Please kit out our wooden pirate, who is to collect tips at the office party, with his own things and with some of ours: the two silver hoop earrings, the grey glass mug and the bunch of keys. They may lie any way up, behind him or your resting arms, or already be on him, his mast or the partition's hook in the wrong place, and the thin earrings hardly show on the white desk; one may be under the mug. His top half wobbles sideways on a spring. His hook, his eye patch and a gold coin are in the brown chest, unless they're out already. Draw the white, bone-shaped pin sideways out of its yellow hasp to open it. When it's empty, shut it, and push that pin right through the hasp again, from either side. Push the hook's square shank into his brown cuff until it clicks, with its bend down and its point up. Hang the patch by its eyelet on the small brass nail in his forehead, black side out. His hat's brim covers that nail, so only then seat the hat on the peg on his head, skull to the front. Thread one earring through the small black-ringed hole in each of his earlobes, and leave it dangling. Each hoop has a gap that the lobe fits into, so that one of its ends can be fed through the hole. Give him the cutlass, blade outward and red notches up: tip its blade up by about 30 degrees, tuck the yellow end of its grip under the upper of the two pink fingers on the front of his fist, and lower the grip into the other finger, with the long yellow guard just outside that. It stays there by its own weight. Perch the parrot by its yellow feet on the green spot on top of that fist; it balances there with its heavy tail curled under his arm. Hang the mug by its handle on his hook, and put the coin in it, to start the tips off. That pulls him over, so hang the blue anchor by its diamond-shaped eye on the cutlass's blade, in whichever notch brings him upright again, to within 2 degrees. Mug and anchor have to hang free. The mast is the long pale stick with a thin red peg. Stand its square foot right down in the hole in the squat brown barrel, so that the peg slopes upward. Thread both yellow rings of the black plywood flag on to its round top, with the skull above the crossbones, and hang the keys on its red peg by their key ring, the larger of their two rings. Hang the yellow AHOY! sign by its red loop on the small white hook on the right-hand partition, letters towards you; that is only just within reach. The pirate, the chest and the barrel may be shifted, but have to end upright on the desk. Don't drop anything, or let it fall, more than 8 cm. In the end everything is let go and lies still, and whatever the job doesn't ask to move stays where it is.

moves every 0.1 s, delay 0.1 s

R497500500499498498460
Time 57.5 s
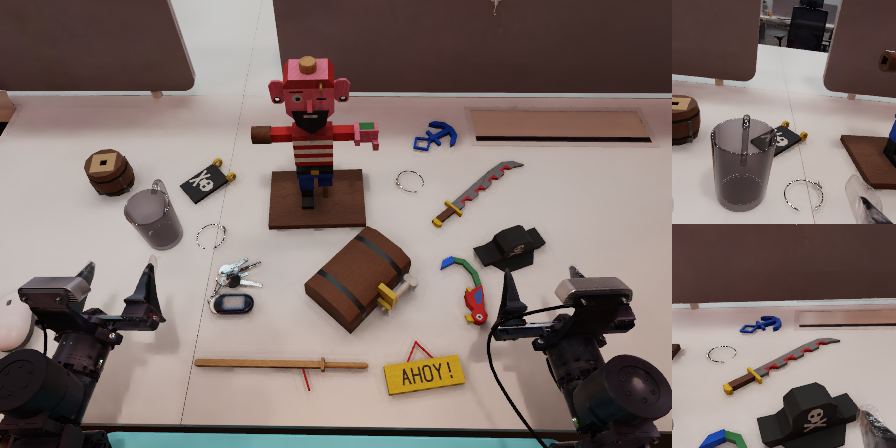C557 R564635319494507600600502505088 L419635323512506599598486489089

R493501500498496496460
R486501500496491492460
R481499500495488489460
R478500500495485487473
R478501500494485486488
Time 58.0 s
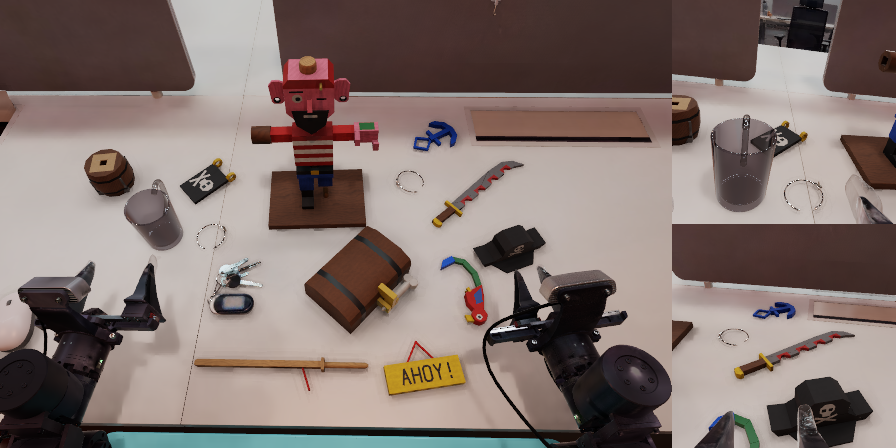C557 R559637319484516597598491518019 L419635323512506599598486489089

R479502500494484485500
R480502500495485484500
R481503500495484484500
R483503500495485484500
R484504500496484485500
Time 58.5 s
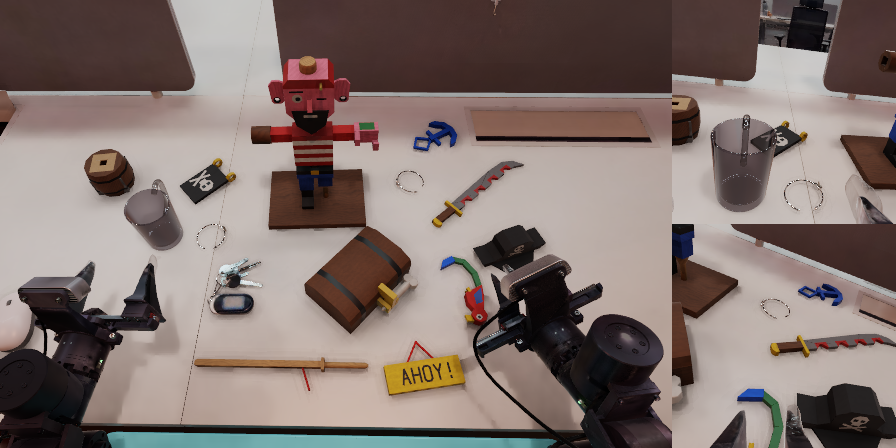C557 R551639319468533589587472541017 L419635323512506599598486489089

R485505501496484485500
R485505501496484485500
R486504502497484485500
R486504502497483485500
R486505502497483486500
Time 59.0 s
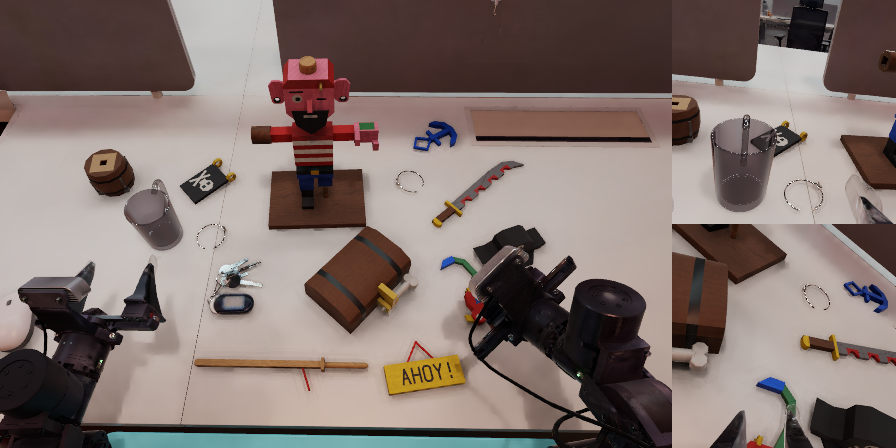C557 R545642320459547578568459560017 L419635323512506599598486489089

R488504502497484487500
R489504501498485489500
R491502500499488492500
R493501500499491494500
R492501501498489494500
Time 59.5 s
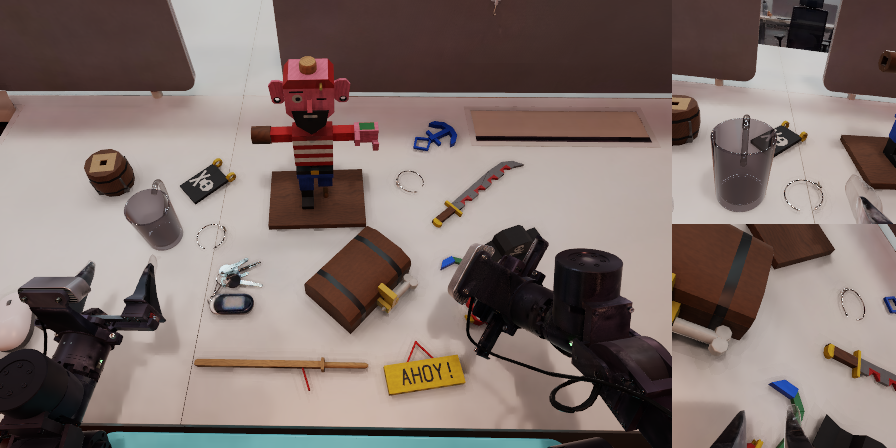C557 R542645322454559567546452574017 L419635323512506599598486489089

R490503502498487492500
R488504502498483490500
R487505502498482489500
R486505502498481489500
R487505501497480490500
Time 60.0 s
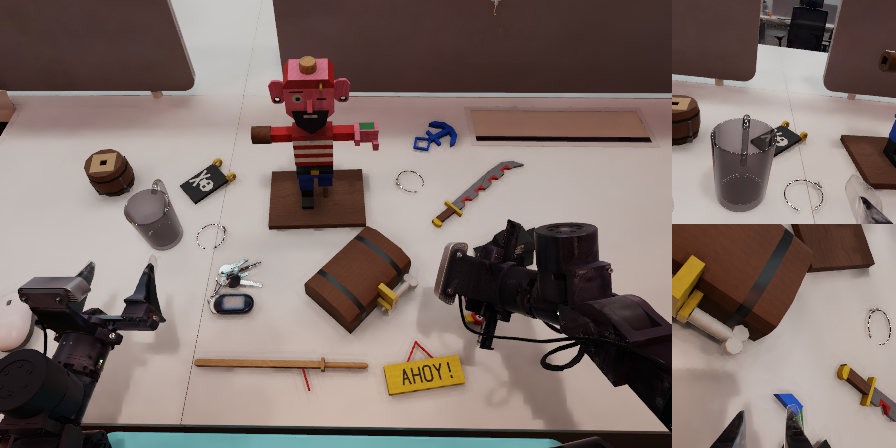C557 R538647324452569554522450584017 L419635323512506599598486489089

R487505501497480490500
R486506500497479491500
R487506499498479491500
R487505499498479491500
R487505498497479491500
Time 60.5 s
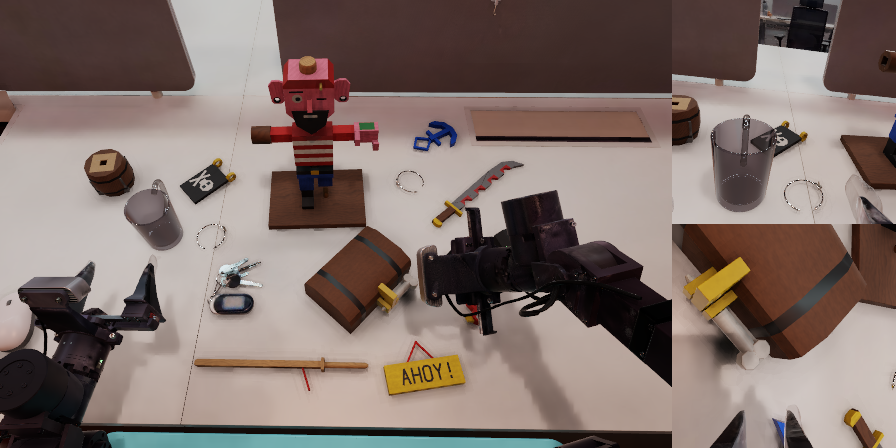C557 R533650326451579536488453587017 L419635323512506599598486489089

R488505498496480492500
R490506497496480492500
R491506496496481492500
R495504495497487495500
R496503495497487495500
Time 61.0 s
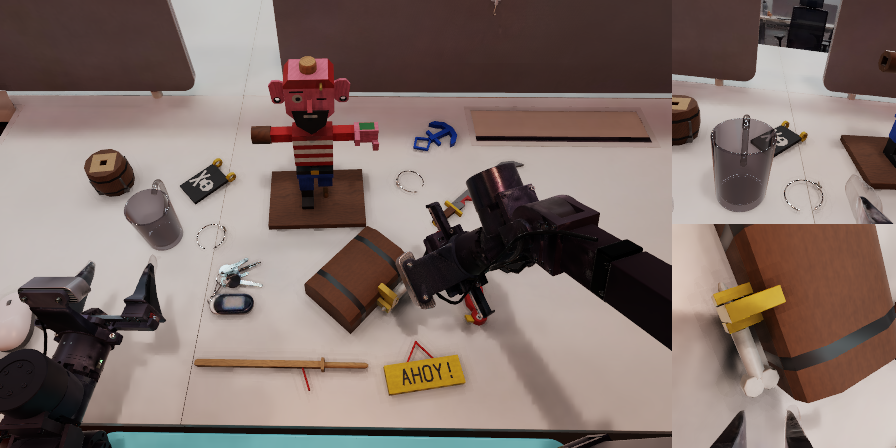C557 R528653327454587517455461580017 L419635323512506599598486489089

R496503496497485494500
R496503496497487494500
R498504494496487494500
R498504495495485493500
R499504495496487494500
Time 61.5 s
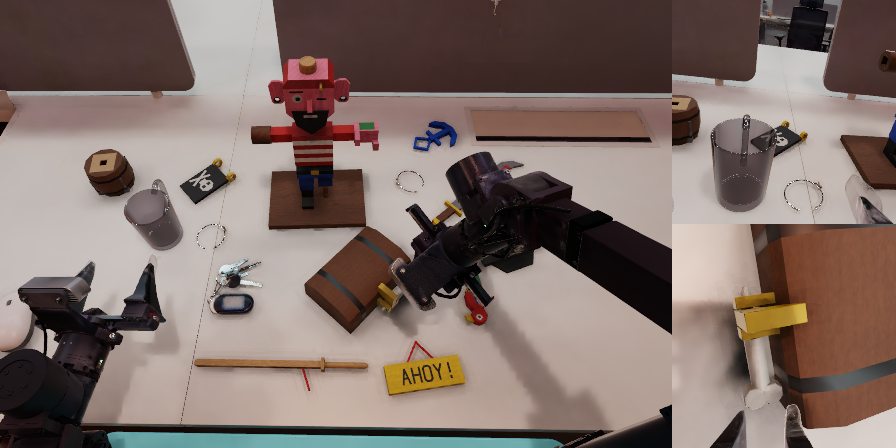C557 R526655327461592504436469570017 L419635323512506599598486489089

R499502494496490496500
R500500494497495498500
R500499495498498499500
R501499495
R501499496
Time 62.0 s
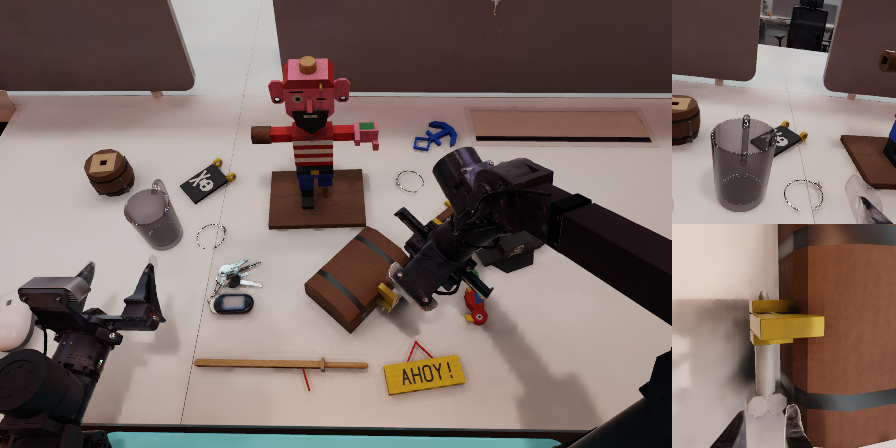C557 R525656326464593499429473565017 L419635323512506599598486489089

R501499496
R500499497
R500498498
hold
hold
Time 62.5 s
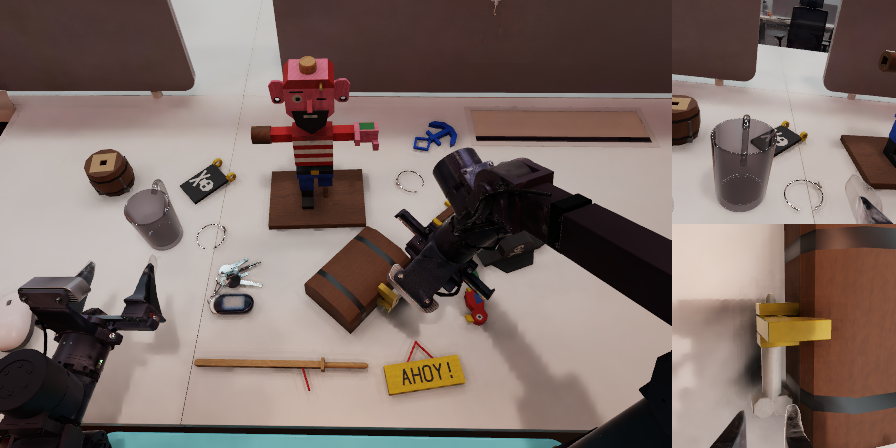C557 R526656325465593498429474566017 L419635323512506599598486489089

hold
hold
R496507500
R492514499
R491519499
R491520500500500501500
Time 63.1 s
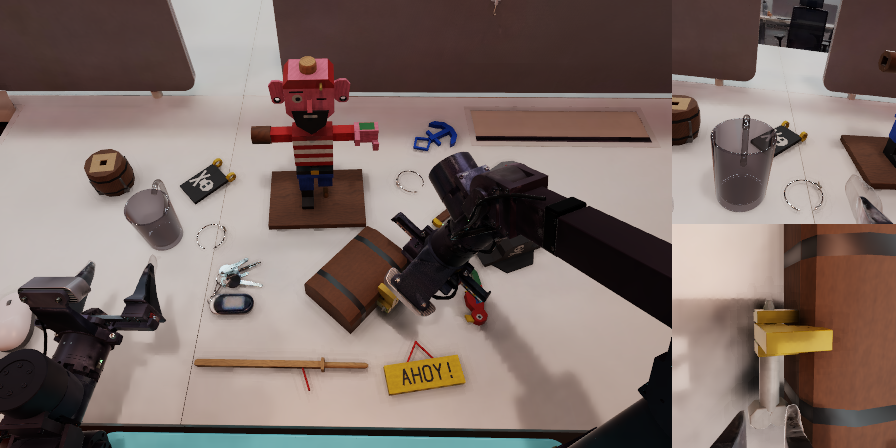C557 R524658325464593498428474565017 L419635323512506599598486489089

R493518501
R494516501
R495514501
R495513500
R497508500499501500495
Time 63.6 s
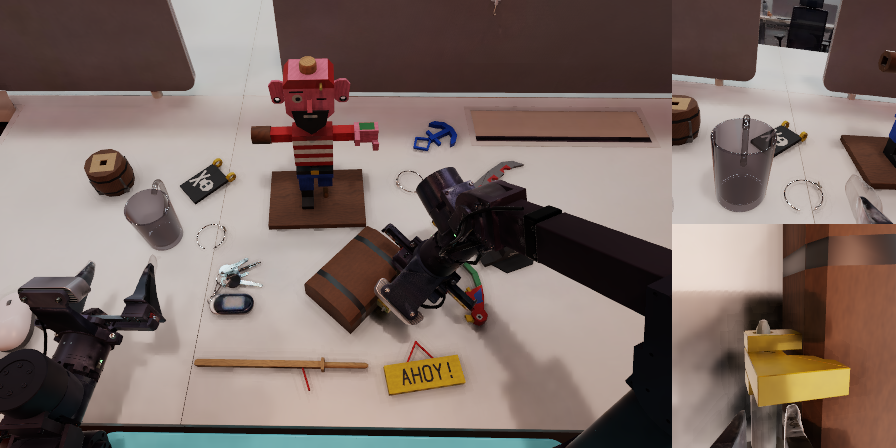C557 R521665325463593499428473564017 L419635323512506599598486489089

R499505500499501500495
R500503500499501500495
R500502500500501500495
R500502500500501500495
R500502501500501500495
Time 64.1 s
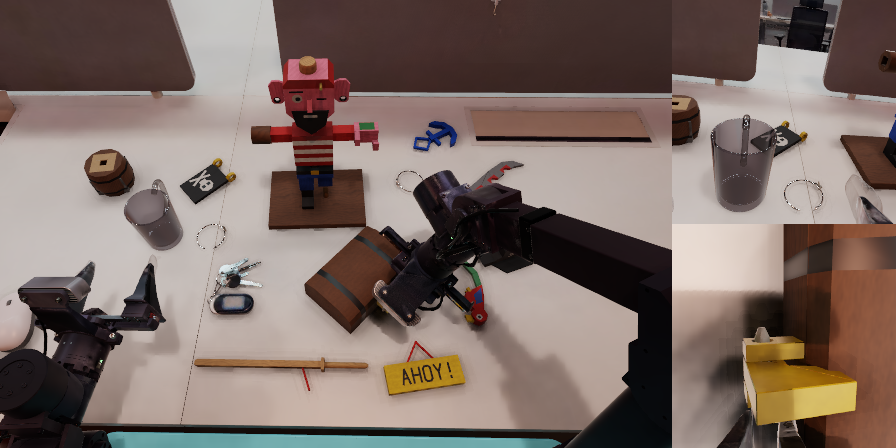C557 R521666325463593498428473564012 L419635323512506599598486489089

R500502501500501500508
R503501504
R506501507
R509501511
R514501517
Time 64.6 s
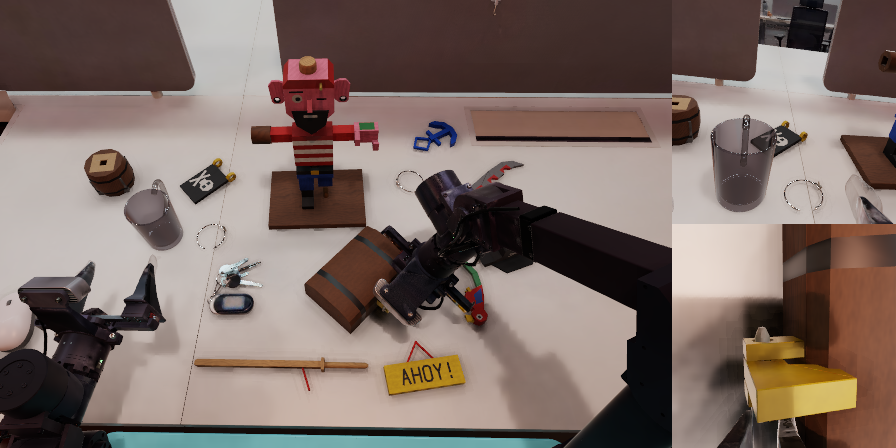C557 R521666325461592496429473565012 L419635323512506599598486489089

R519499521503501497500
R521497522504501496500
R515487510
R512478502
R511478497
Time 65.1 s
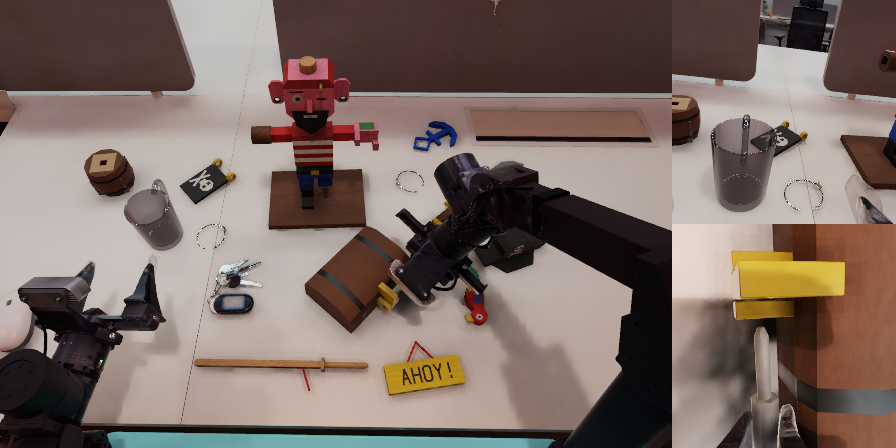C557 R527664332463593499430472566012 L419635323512506599598486489089

R509481497
R506490496
R503495497
R502497498
R501497498
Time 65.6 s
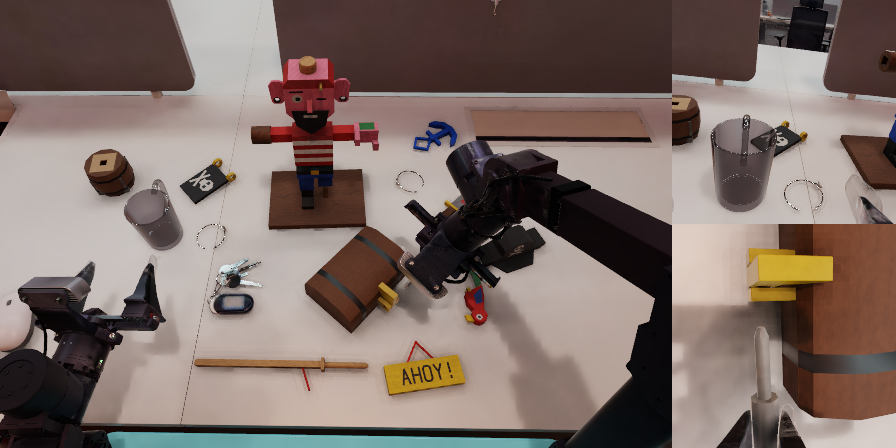C557 R530659332463593499430473566012 L419635323512506599598486489089

R501497498
R501497498
R501498499
hold
hold
hold
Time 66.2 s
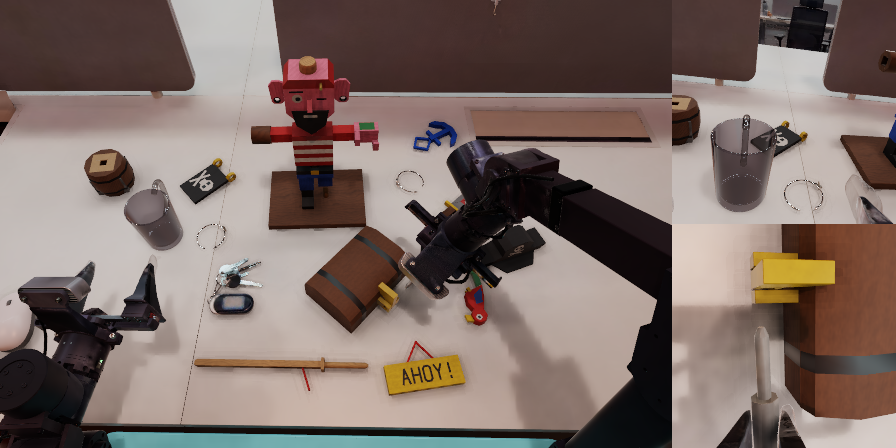C557 R530658331463593498429473565012 L419635323512506599598486489089

R506500495
R511500490499500498500
R512501486500500498500
R509503484501500498500
R506507483503500498500
R505511483504500498500
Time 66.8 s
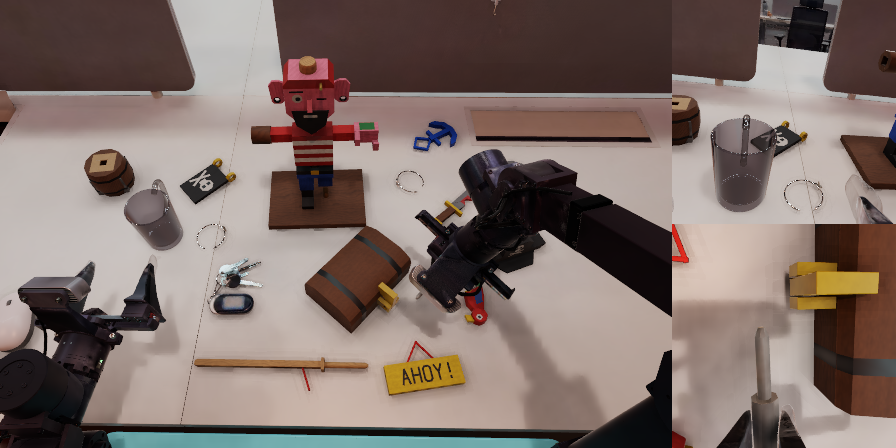C557 R534658325465594500429474565012 L419635323512506599598486489089

R503516489503500498500
R500517496
R499516500
R500514500501500499500
R500512500
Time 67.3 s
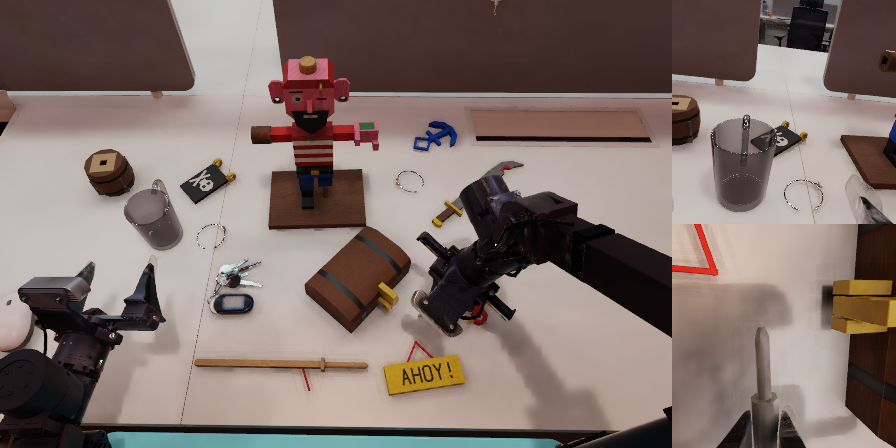C557 R535664321467594503428473563012 L419635323512506599598486489089

R500511501
R500511501
R501510500
R501510499
R500510500
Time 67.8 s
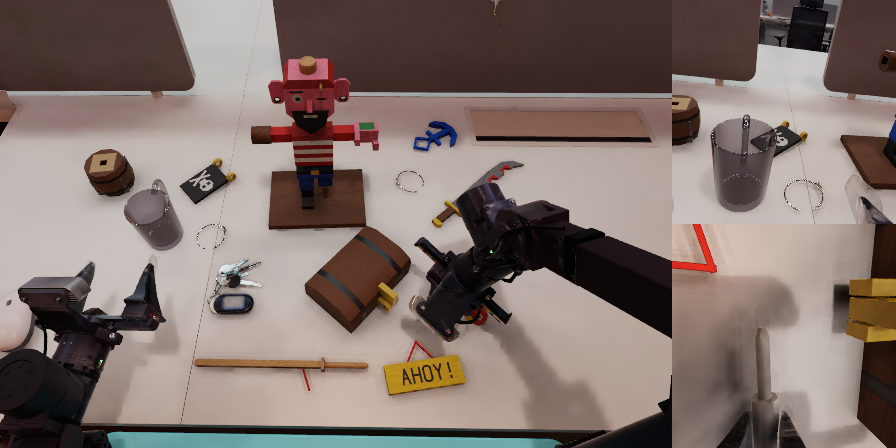C557 R535668322467594503427472563012 L419635323512506599598486489089

R500508500
R500505500
R501503499
R501503499
R501503499
R501503499
R500503499
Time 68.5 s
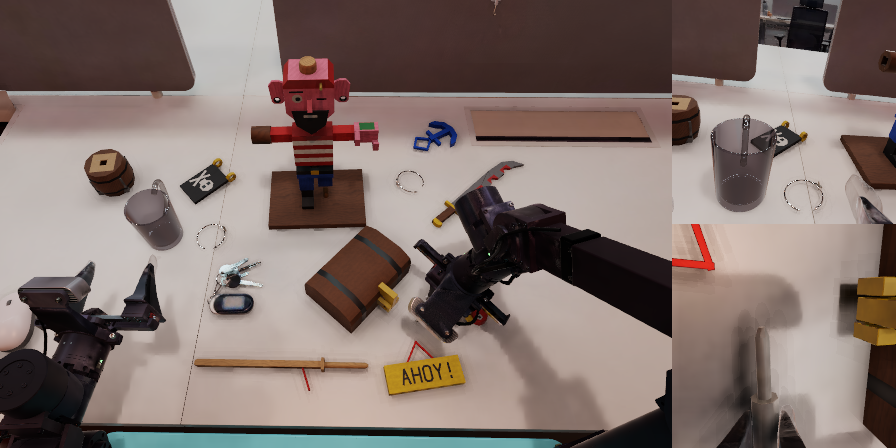C557 R535669322467594503427473563012 L419635323512506599598486489089

R500502499
hold
hold
R500500500500500500514
R500500500500500500514
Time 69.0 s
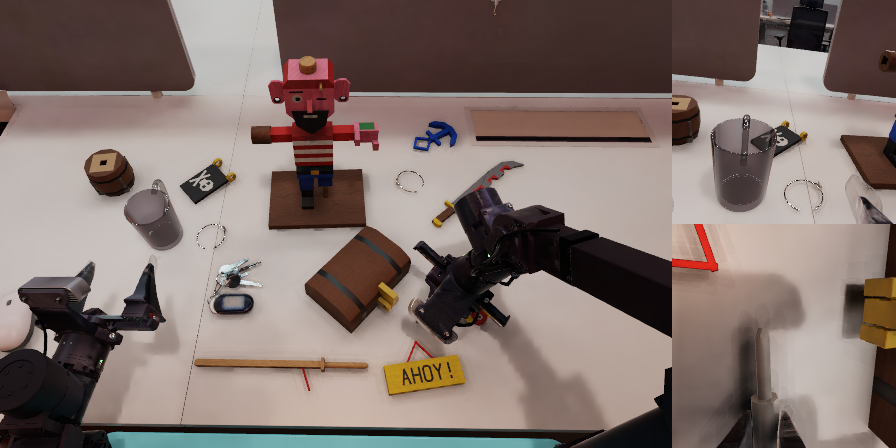C557 R535669322467594503427473563014 L419635323512506599598486489089

R500500500500500500509
hold
hold
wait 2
R502494500
R504489500
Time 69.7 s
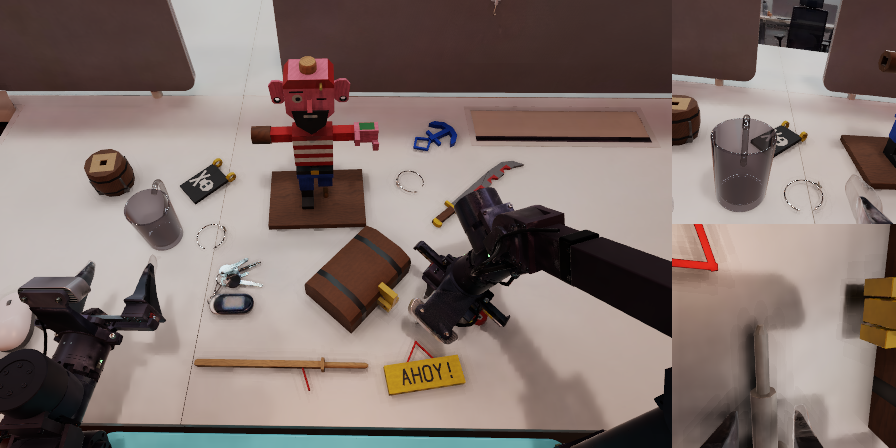C557 R535669321467594502427473563025 L419635323512506599598486489089

R506480499
R508474499
R508476498
R506481498
R503490498
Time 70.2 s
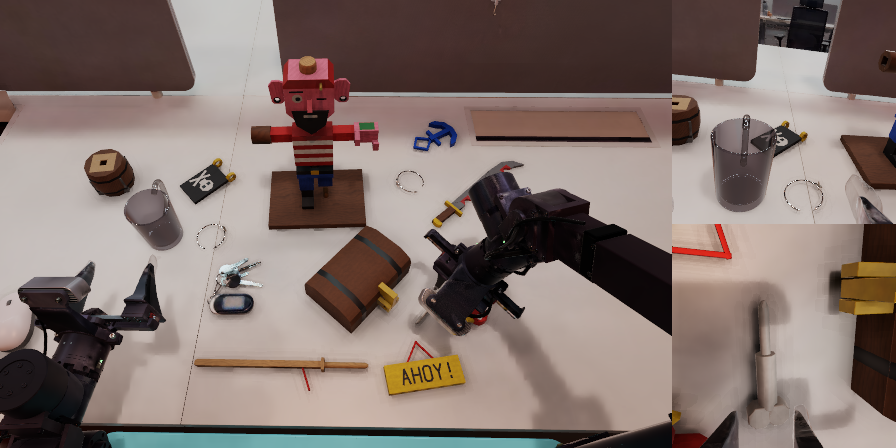C557 R538660321468595503428474564025 L419635323512506599598486489089

R500495498
R499497499
R499497499
R499497499
R499497500
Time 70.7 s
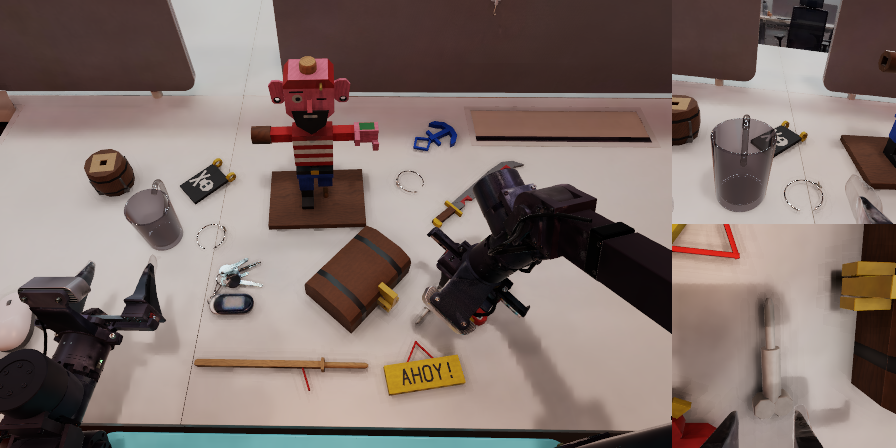C557 R539659321468595502427474564025 L419635323512506599598486489089

R499498500
hold
hold
hold
hold
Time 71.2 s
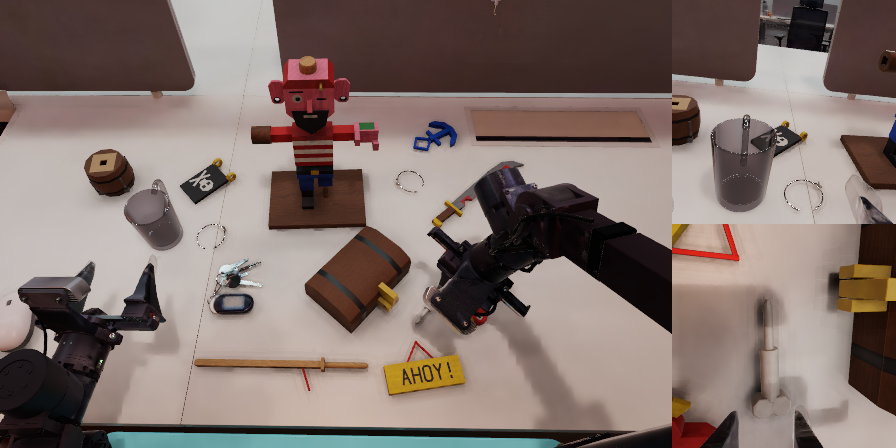C557 R538659321467594502427473563025 L419635323512506599598486489089

R497499499499503501500
R495499498498506502500
R491498497497512504500
R488498496496516505500
R486498495496520506500
R487498495495521506500
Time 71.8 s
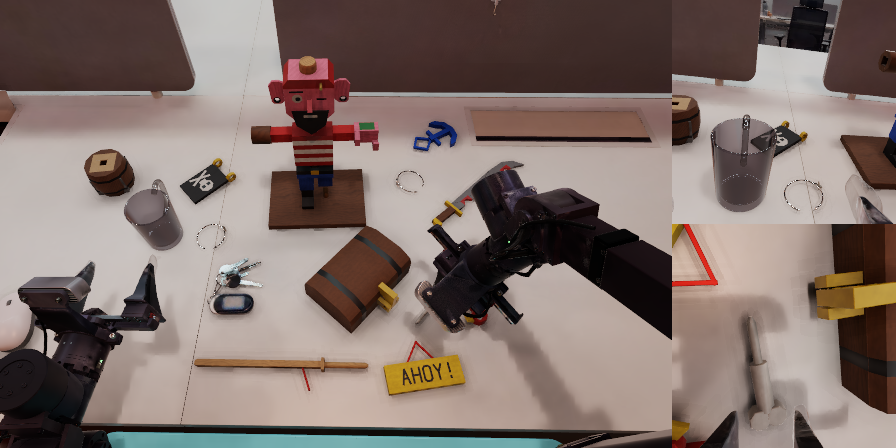C557 R535658320463593504439472574025 L419635323512506599598486489089

R488497497495522506500
R489497498496523506500
R491497498496521506500
R492497499497519505500
R494498500498515504500
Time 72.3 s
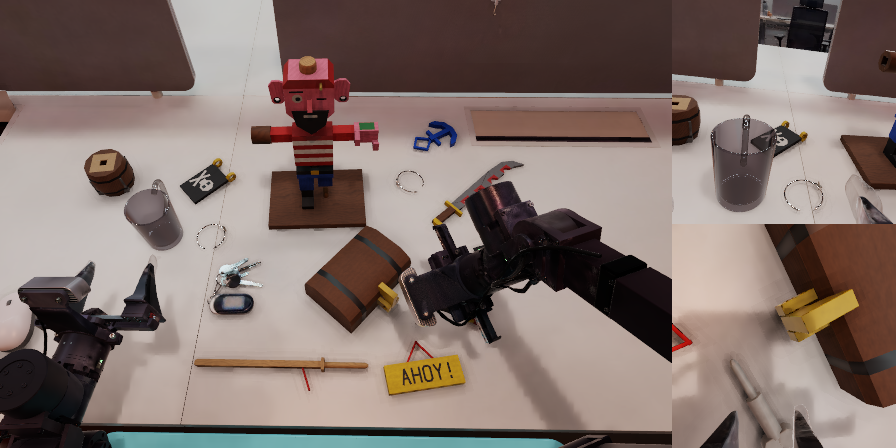C557 R530656318458590512467473591025 L419635323512506599598486489089

R496499501498512503500
R497499501498513503500
R496498500498515504500
R495497500498518505500
R495497501497521505500
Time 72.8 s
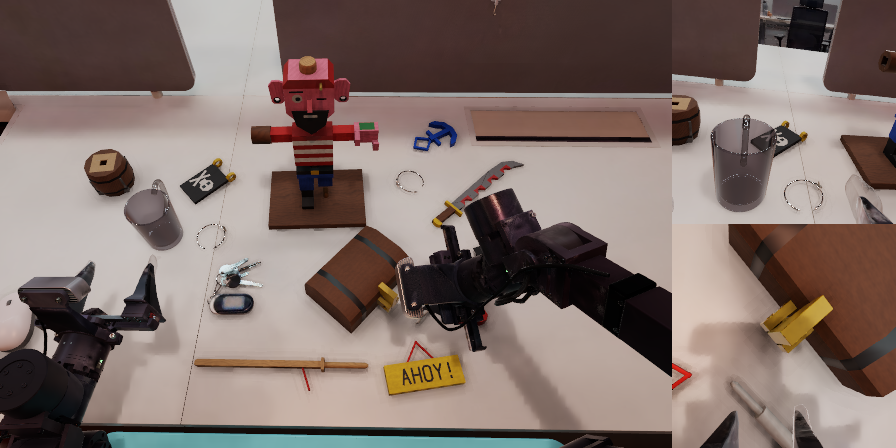C557 R528654316455587518491476597025 L419635323512506599598486489089

R495497502497522506500
R495497503497522507500
R494497503497522508500
R494497503497522508500
R494497503497522508500
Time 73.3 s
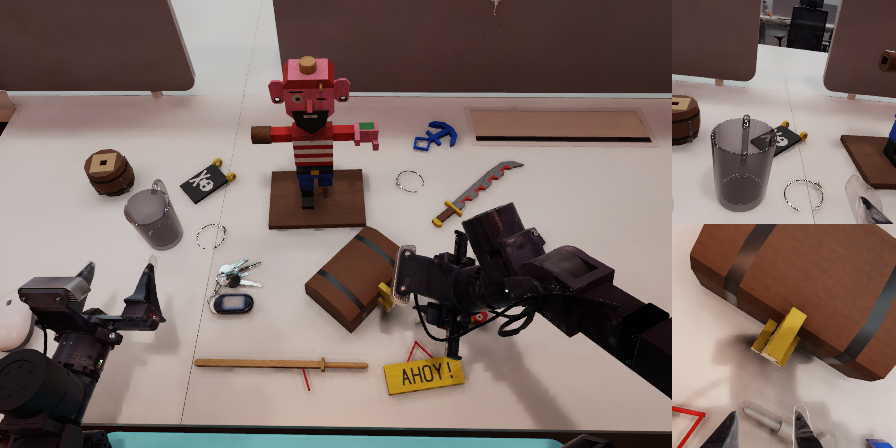C557 R525653315453584527521481596025 L419635323512506599598486489089

R495498503497522509500
R495498503497522509500
R495498504497522509500
R495498505497521509500
R496498505498521509500
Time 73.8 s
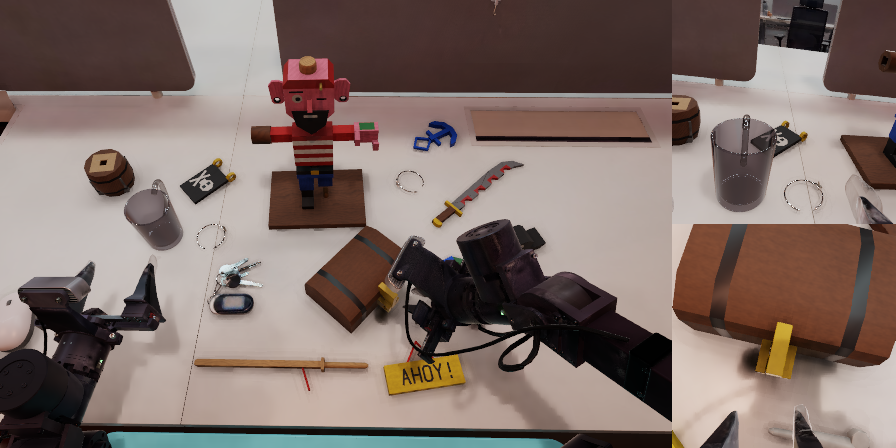C557 R522652315452579537554494584025 L419635323512506599598486489089

R498499505499516507500
R499499505500512505500
R499499505501507503500
R500499505502504501500
R500499505502503500500
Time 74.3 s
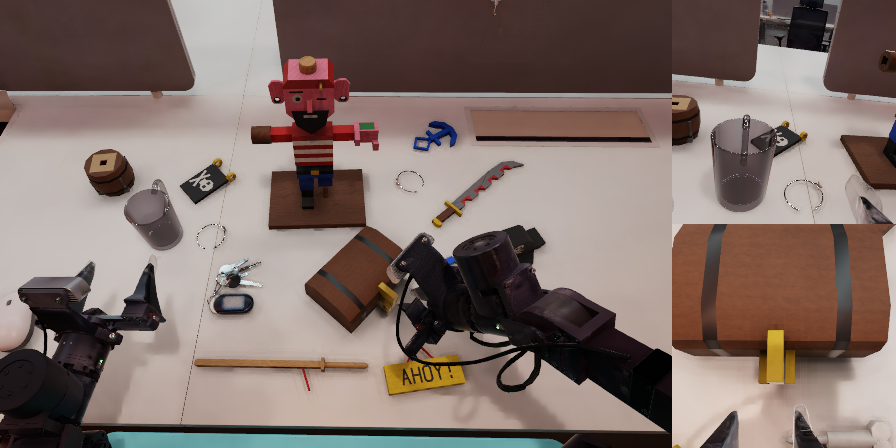C557 R521652315452577542566500575025 L419635323512506599598486489089

R500499504
R500499504
R501499503
R500500502
hold
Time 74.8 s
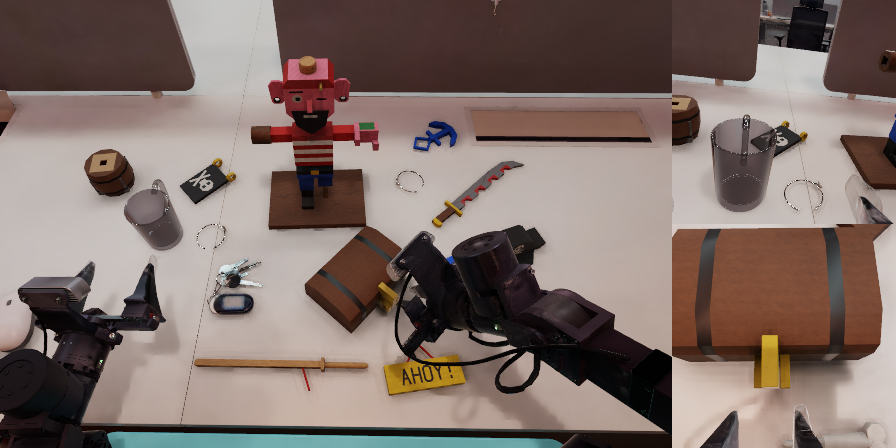C557 R521652316453576544567499574025 L419635323512506599598486489089

hold
hold
hold
R497505503
R494509505
R492512507
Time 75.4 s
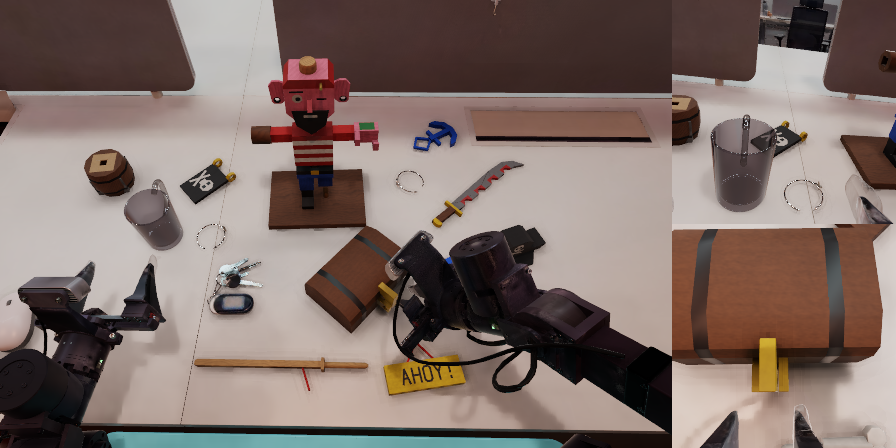C557 R520653316453576544568498574025 L419635323512506599598486489089

R491511508
R492509508
R494506506
R496505505
R496505504
